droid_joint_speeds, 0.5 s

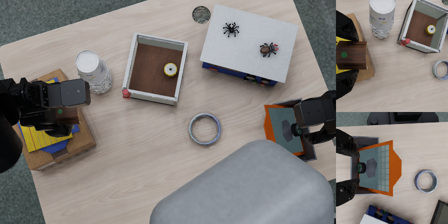R joints -67 -90 113 -136 -18 37 27, 200 -298 132, 2 25 -97, 99 -12 -1, 43. L joints -69 62 -93 -113 10 36 -54, 388 209 176, -3 -25 -97, -98 20 -2, 56. Camera 157 50 1233, 15 -5 -99, -31 -95 0

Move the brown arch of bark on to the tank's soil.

[0.00, 0.00, 0.00, 0.00, 0.00, 0.00, 0.00, 0.53, 0.08, -0.22, 0.11, -0.07, -0.08, 0.20, -0.06, 0.44]
